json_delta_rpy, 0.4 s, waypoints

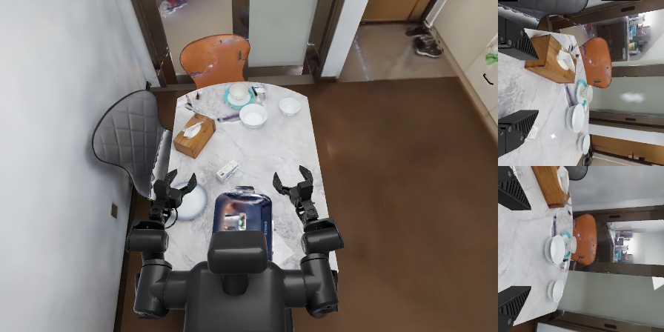R 474 -211 262, 94 24 -26, 26 -97 2, 101. L 481 218 224, 91 -24 -35, -25 -97 0, 73. Camera -93 -18 1285, 50 -3 -87, -3 -100 2

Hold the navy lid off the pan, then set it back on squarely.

{"right": {"position": {"x": -35.2, "y": 41.9, "z": 2.0}, "rotation": {"roll": -3.6, "pitch": 0.9, "yaw": 19.9}, "grip": 0.93}, "left": {"position": {"x": 8.7, "y": -32.9, "z": 15.0}, "rotation": {"roll": 3.8, "pitch": 13.1, "yaw": -20.8}, "grip": 0.22}}
